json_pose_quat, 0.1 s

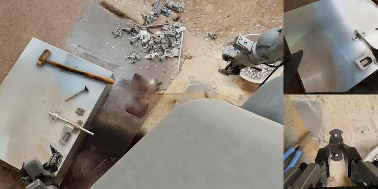R 186 -556 122, 23 9 -97, 35 -94 -1, 19. L 412 203 231, 80 -12 -59, -14 -99 1, 101. Camera 88 17 1200, 23 -22 -95, -68 -73 0
{"right": {"position": [0.186, -0.556, 0.122], "rotation": [0.025, -0.977, -0.174, -0.120], "gripper": 0.019}, "left": {"position": [0.412, 0.203, 0.231], "rotation": [0.039, 0.889, -0.061, 0.453], "gripper": 0.101}}

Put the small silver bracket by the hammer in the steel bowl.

{"right": {"position": [0.173, -0.580, 0.121], "rotation": [0.022, -0.979, -0.166, -0.116], "gripper": 0.000}}
